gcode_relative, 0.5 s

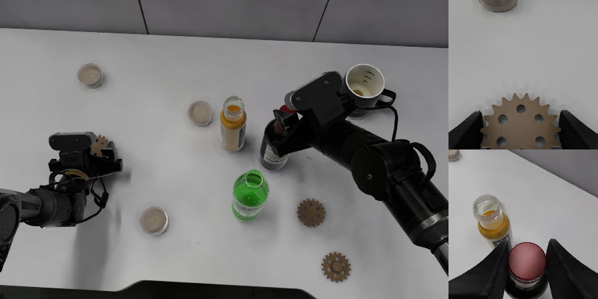R 396 -86 245, 61 47 -64, 60 -80 -2, 29. L 389 301 15, 76 5 -64, 7 -100 0, 60. Camera 96 -1 865, 34 2 -94, 7 -100 0

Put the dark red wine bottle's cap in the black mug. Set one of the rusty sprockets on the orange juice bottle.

T1 G91 G1 X0.7 Y0.4 Z1.3 A-0.1 B0.2 C0.1 S0.0
T2 G91 G1 X0.0 Y0.0 Z0.0 A0.0 B0.0 C0.0 S18.9
